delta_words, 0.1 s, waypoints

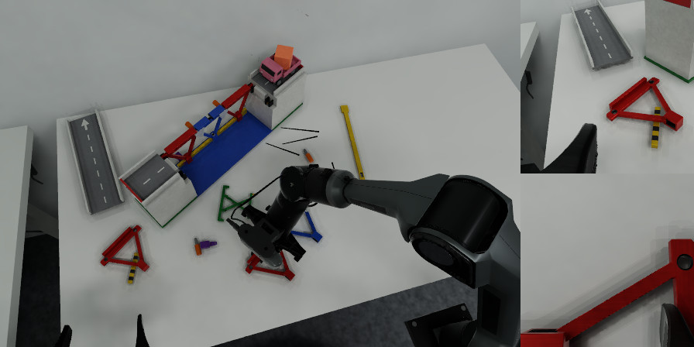R 0 728 161, -34 86 -39, -75 -1 66, 18. L -243 597 13, -19 36 91, 98 16 15, 100. Camera 740, 0 90 43, 100 0 0

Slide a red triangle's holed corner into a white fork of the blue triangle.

R down 2 away 4 tipaway 1 close 1 L right 0
